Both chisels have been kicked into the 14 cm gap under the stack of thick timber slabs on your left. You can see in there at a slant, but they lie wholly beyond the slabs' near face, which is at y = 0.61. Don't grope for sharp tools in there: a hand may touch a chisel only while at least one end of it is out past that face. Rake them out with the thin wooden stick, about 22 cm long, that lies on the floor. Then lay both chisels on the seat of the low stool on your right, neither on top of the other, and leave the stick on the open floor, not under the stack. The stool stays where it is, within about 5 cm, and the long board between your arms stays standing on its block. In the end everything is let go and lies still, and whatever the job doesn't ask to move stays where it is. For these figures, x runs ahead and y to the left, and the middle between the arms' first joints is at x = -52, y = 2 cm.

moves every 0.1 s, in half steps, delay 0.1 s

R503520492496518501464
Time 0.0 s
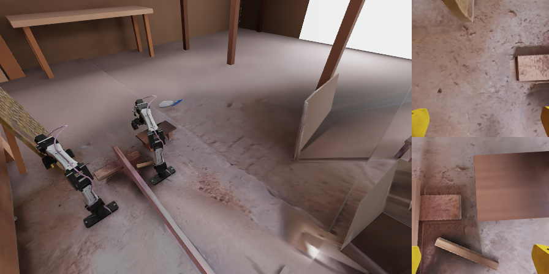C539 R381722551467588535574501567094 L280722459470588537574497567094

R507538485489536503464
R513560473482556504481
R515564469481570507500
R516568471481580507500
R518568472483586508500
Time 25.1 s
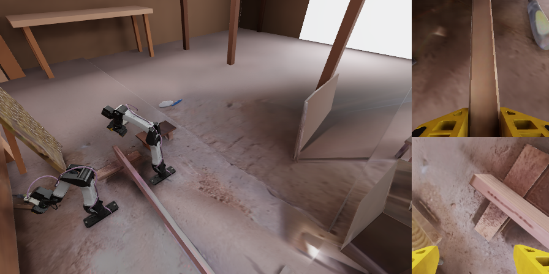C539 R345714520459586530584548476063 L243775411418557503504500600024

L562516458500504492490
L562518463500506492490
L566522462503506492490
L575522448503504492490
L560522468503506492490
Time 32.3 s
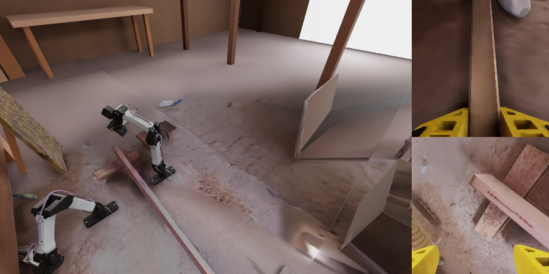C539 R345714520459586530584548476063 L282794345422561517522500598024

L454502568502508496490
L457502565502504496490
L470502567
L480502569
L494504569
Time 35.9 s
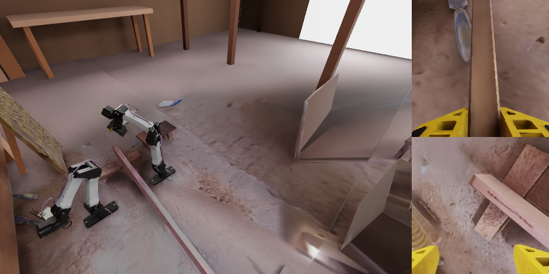C539 R345714520459586530584548476063 L277780394427560532541502591024

L526522605507536499490
L522518578507526499490
L517530556507516499490
L513540540507510499490
L512548536507510499490
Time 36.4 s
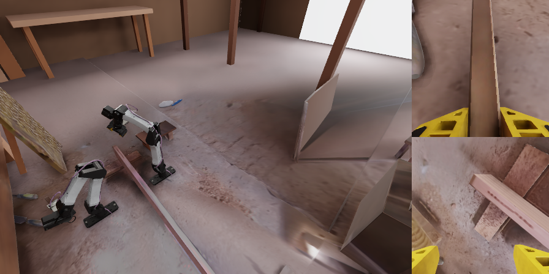C539 R345714520459586530584548476063 L280784409435561545557501582024

L506534524504506502490
L500526514501504504490
L500524511
L503528511
L504526513
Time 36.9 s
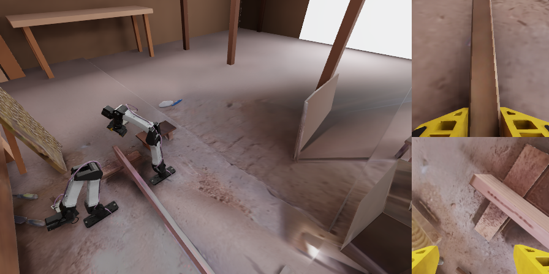C539 R345714520459586530584548476063 L281790411436561547559500580024

L503522511
L503520511
L504522513
L505520514
L505514514
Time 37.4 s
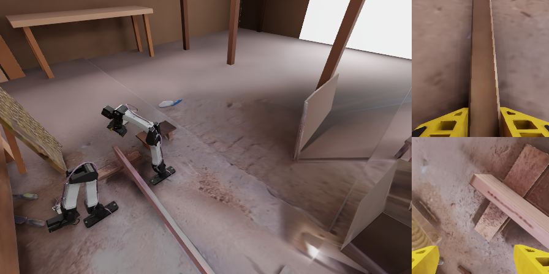C539 R345714520459586530584548476063 L281793411436561547559500580024

L504508513
L505506514
L509508516507502499490
L508506514507500499490
L508506512506500497490
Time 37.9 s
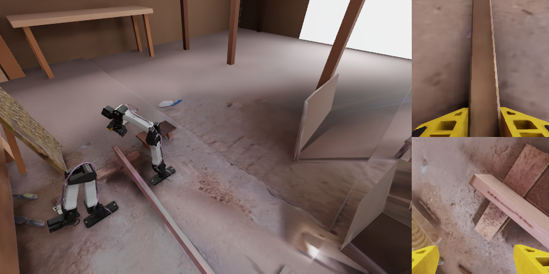C539 R345714520459586530584548476063 L280794411435560547560502580024

L508506512506500497490
L510506510504500496490
L510506510504500496490
L508506509504500496540
L508506509504500496540
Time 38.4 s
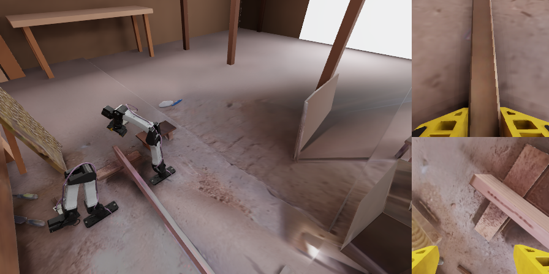C539 R345714520459586530584548476063 L280794411435559547560502580027

L507504507504500496537
L500500500501500499507
L497498497
L496498496
L496498496
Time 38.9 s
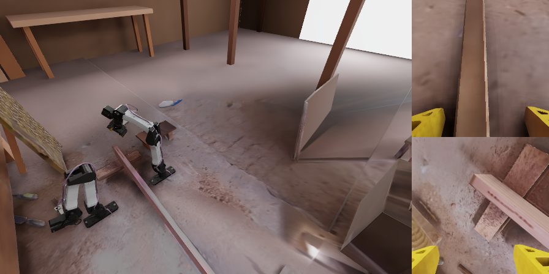C539 R345714520459586530584548476063 L281795413436559549560499580067

L496498496
L496470496
L496442496
L485418487497492500500
L478412482499484496500
L465446475503470489500
L453478465505460485500
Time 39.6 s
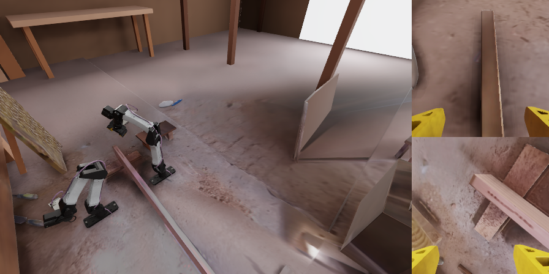C539 R345714520459586530584548476063 L277782411432558546558503582067

L439500450502450484500
L424496434496444490500
L412488421490440495500
L403480415487440501500
L410490417486450505500
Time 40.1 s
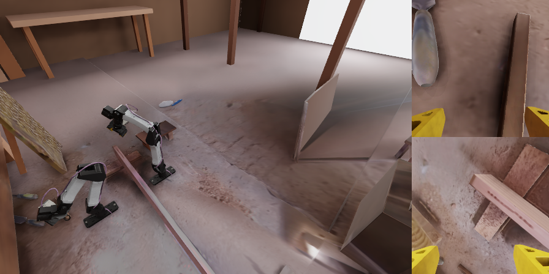C539 R345714520459586530584548476063 L270783408432565535540492591067

L421502420486460508500
L444498438486472511500
L457484452485482514500
L466470464485490517500
L472472471487494515500
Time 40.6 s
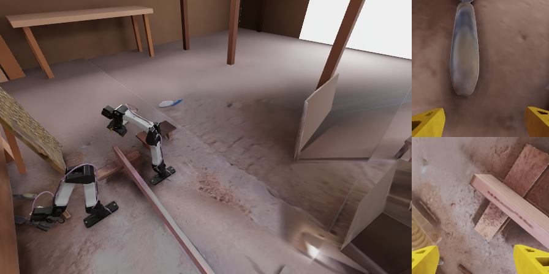C539 R345714520459586530584548476063 L261787399430569520520492598067

L475476474488494514500
L478478477487494512500
L481480480490496510500
L488486484493496507500
L492490491496498504500
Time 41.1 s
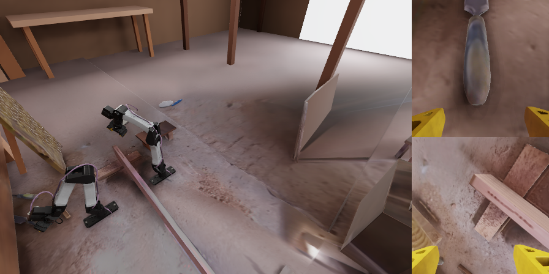C539 R345714520459586530584548476063 L258784397426566516518497598067

L497496497
hold
hold
hold
L484516504
L467530506
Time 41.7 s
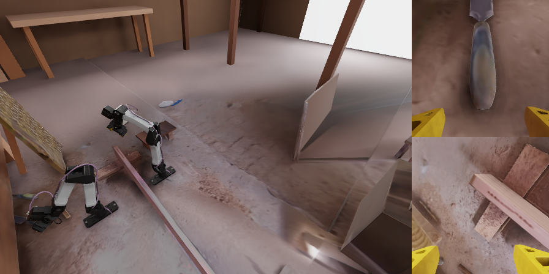C539 R345714520459586530584548476063 L257784396425565514518499598067

L469530505
L466528505500502503500
L462518500
L459522503
L470518503
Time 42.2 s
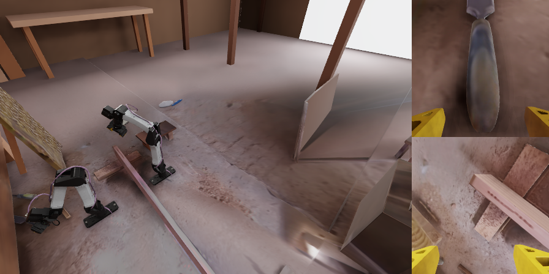C539 R345714520459586530584548476063 L252790397426566515519498598067

L474514502
L479512501
L480516502
L483518505
L484518504501502499500
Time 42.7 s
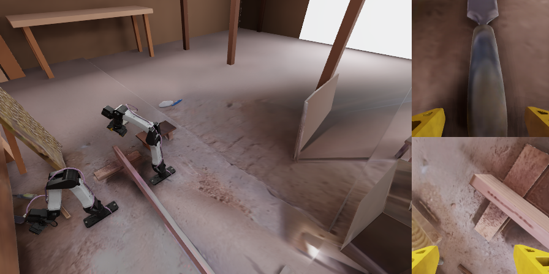C539 R345714520459586530584548476063 L247792397425565515519499598067

L484518504
L487516504
L494514506
L498512507
L501510507
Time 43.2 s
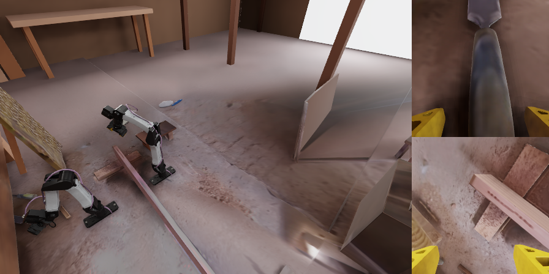C539 R345714520459586530584548476063 L244794397425564515519499598067

L503510506
L503512506
L503512506
L503510506
L503506503
hold
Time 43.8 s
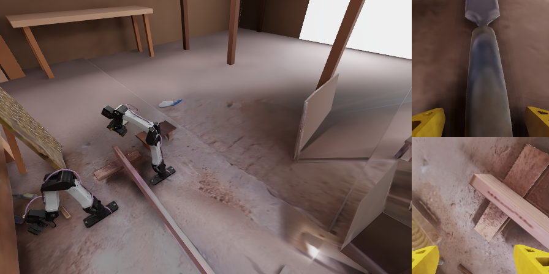C539 R345714520459586530584548476063 L244795397425565516520499598067

hold
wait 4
L503502500499500499460
L503502500499500499460
L503502500499500499460
L503502500500500500468
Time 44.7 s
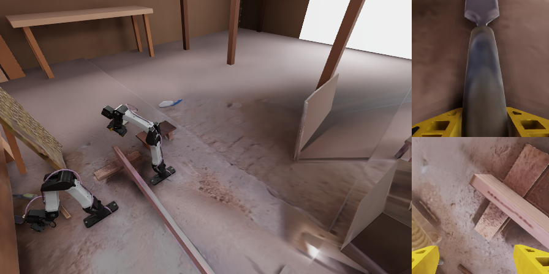C539 R345714520459586530584548476063 L244795398425565516520499598032

L503502500500500500469
L503502500500500500469
hold
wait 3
L517476498
L534450495
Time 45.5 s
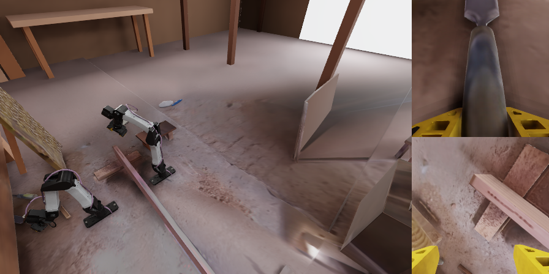C539 R345714520459586530584548476063 L244795398425565516520499598032

L555424511
L560404523499504501490
L561412558498510504490
L566436587500512500490
L578456608500518494490
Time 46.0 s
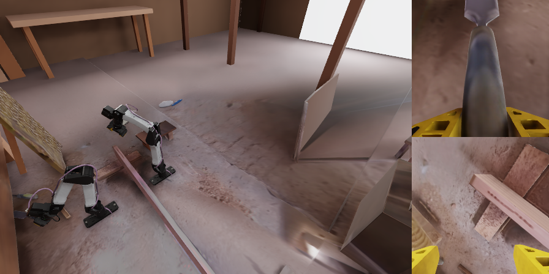C539 R345714520459586530584548476063 L255782401426565514519501598032

L581460611500518492490
L575442588496524496490
L572430570494530497490
L568426554492538497490
L561414550490546501490
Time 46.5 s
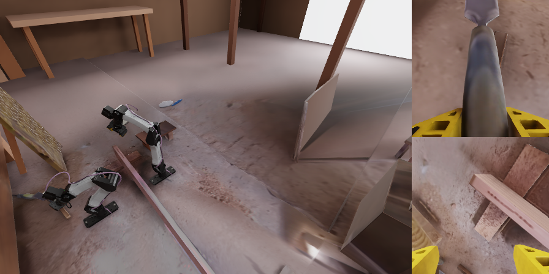C539 R345714520459586530584548476063 L271775421433569526537502593032

L558404555489554505490
L562402562493558507490
L566402567493562507490
L569404567493562507490
L573406571494562508490
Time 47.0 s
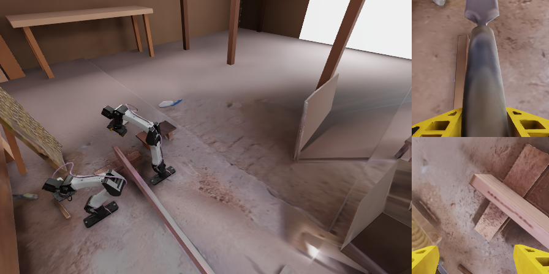C539 R345714520459586530584548476063 L282761429444574537562508578032

L576408574498562510490
L576416583502560514490
L575420588505558517490
L572428597511554523490
L563430595515544524490
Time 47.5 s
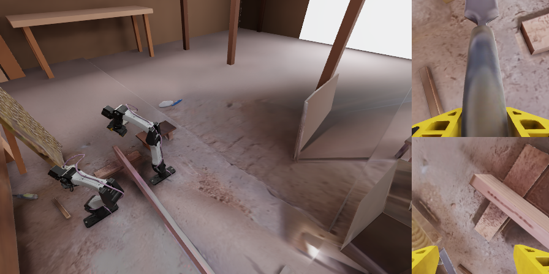C539 R345714520459586530584548476063 L296750445460574554588514546032

L551432598520536527490
L537426603526530530490
L528420608533526532490
L525420614536526532490
L527422618537526531490
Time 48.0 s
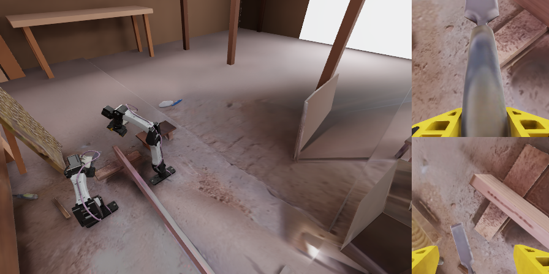C539 R345714520459586530584548476063 L312746463476569568597523512032

L529422621539528529490
L534418623540532528490
L536412625542534527490
R492506486498498507500 L543406627545538527490
R487514471497494511500 L549396630546542528490
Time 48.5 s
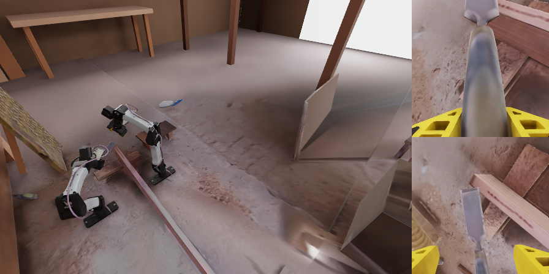C539 R345714520459586530584548476063 L321745483486564576594533489032

R483518459497492517500 L545384617549538525490
R479512454498492521500 L541374607552536523490
R478502468497496520500 L528378579549526514490
R481494485498500516500 L517390553542516510490
R483492497497502511500 L510400534538510505490
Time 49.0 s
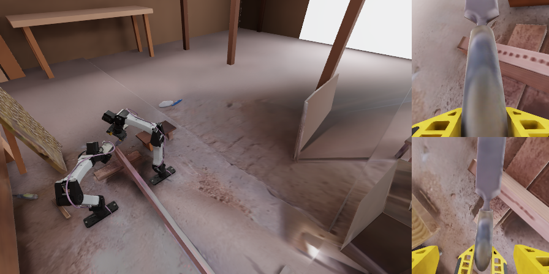C539 R344718513453584527583553480063 L328743499496558581586544473032

R489496497498502507500 L509408527534508504490
R493498496 L509410524532506502490
R496500496 L509412524532506502490
R496500496 L508418523530506502490
R499500496 L507438516524504502490
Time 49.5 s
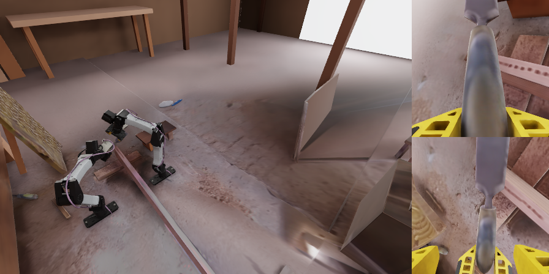C539 R342718513451583527581555479063 L328737501497552585584547474032

L504462507516502502490
L501482501508500500490
hold
L499504499
L499506499
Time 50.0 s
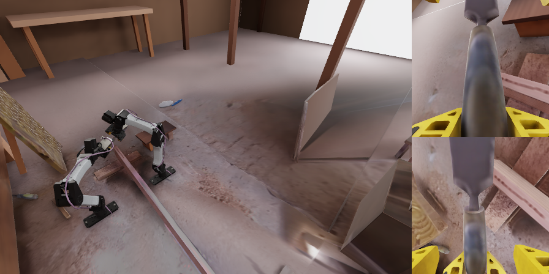C539 R342717513450582527580556479063 L329730503498544590584550477032

L499508499
L499508499
L499508499
L499506499
L499506499
L499506499
L499506499
L499506499
L499506499
L499506499
L499506499
L499506499
R489516505 L499506499
R478532512 L499506499
R480530511 L499506499
R474524513 L499504499
R473520515
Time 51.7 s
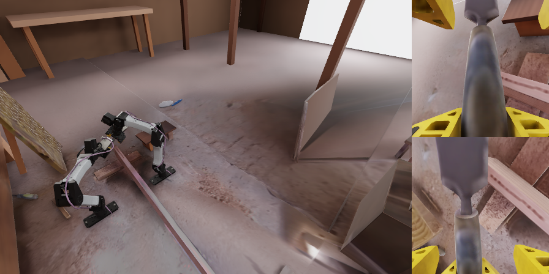C539 R340722513451583526581554479063 L329730503498544590584550477032

R471524516
R477520516
R478516518
R480514516
R481518518
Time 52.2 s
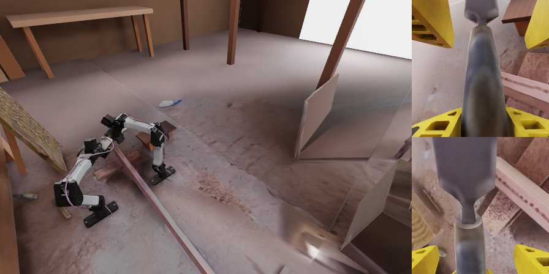C539 R337726514450583526581556479063 L329730503498544590584550477032

R481518515
R481520515
R481520515
R485516514
R488512514
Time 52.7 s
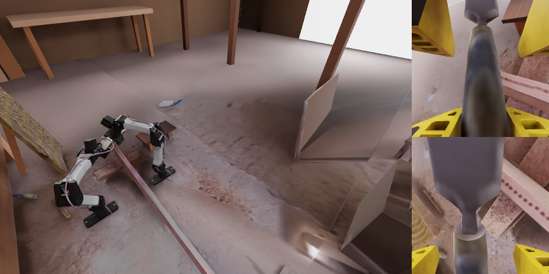C539 R335728515449582526580556479063 L329730503498544590584550477032

R491508514
R493508513
R494510511
R494510511
R494508508
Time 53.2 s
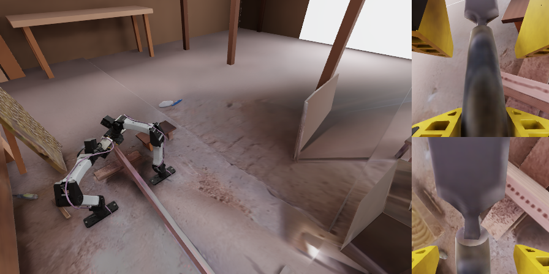C539 R335729515449582526580556479063 L329731503498544590584550477032

R497506506
hold
hold
hold
R500500500500500500460
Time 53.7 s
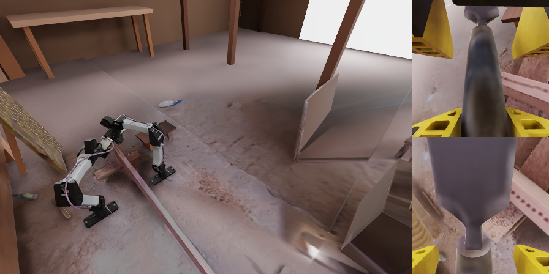C539 R334730516450582526581556480063 L329731503498544590584549477032

R500498500500500500460
R500498500500500500460
R503500500500500500472
R503500500500500500472
R503500500500500500472
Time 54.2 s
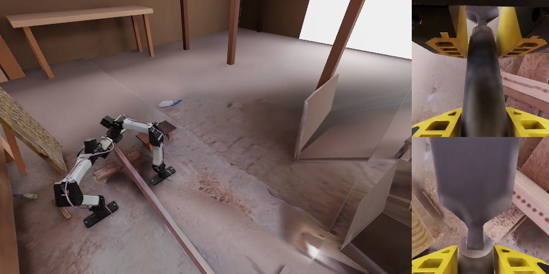C539 R334730516450582526580556480028 L329731503498545590584549477032

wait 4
L500498500500500500537
L501498501500500500537
L501500501500500500531
R494488500 L500512500494500500500
R490482501501500507490 L499520499490500498500
R490482501501500507490 L499522499490500498500
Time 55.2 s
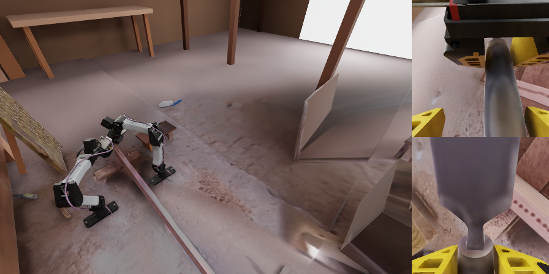C539 R335732516453584526582553480028 L329728503498540591584551479067

R490482501501500507490 L500520497490500498500
R490482501501500507490 L504502466492500500500
R490484501501500507490 L503482434494500500500
R499482520501500507490 L491462398497492494500
R509482538 L479452379500484492500
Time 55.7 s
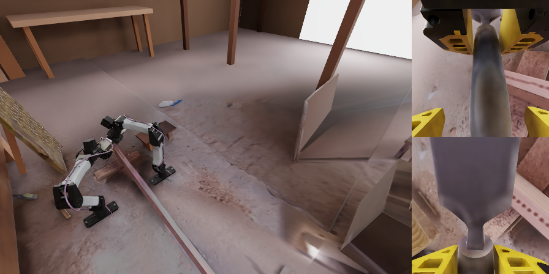C539 R335731516451583526582554480028 L329728498498544590584549477067

R522478564 L462480396498472483500
R529472577 L451514419491464476500
R533478579499498499490 L444538438488458470500
R538492575496498496490 L441548446487454469500
R541514569489502491490 L441544443491452470500
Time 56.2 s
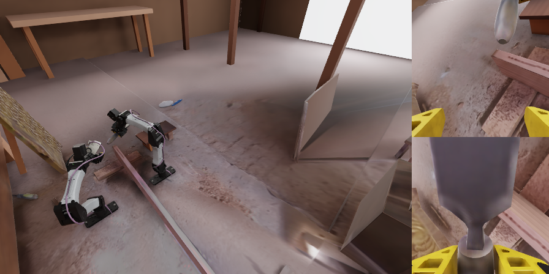C539 R339725533449581530578558476028 L321721481485541590591541496067

R543532569486504488490 L441544443492452469500
R546538566483508488490 L439544442492450469500
R545538565482510490490 L439546445492450469500
R545534565482512492490 L442546445492452469500
R544534566482512492490 L443544443495452469500
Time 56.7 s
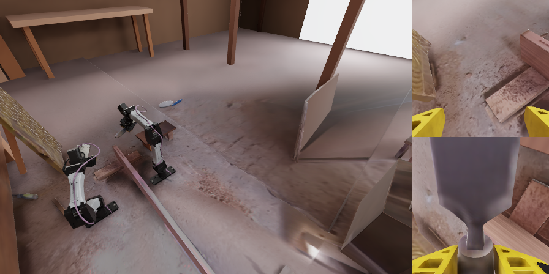C539 R349728550456585531577553464028 L309725471466546582593525525067

R544536563482512492490 L446544443495454469500
R544538563480512491490 L451542445497456467500
R545542559480512491490 L446544449498458469500
R545544559478512491490 L439548453498458469500
R545548554478510491490 L423558460498458472500
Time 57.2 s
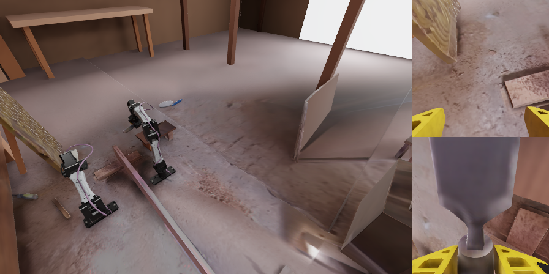C539 R359733568464588530573547450028 L296730459448554567582510556067

R544550552476508489490 L410568467499458473500
R545554548476508489490 L396578475501458480500
R545554545475506488490 L384578483503460489500
R547556541473506489490 L374572490504464496500
R547558538472504488490 L367564491504464504500
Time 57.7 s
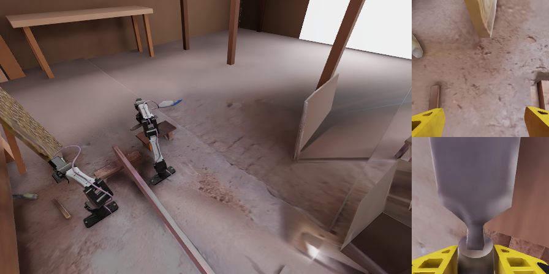C539 R369741583473593526570538439028 L277744452442565548563500578067

R547560535472504488490 L362560491505462509500
R547562532471504486490 L360558489504462510500
R543566525471504486490 L359552485504460513500
R542568518469504485490 L356552485502458514500
R530568499468502484490 L358548483502458514500
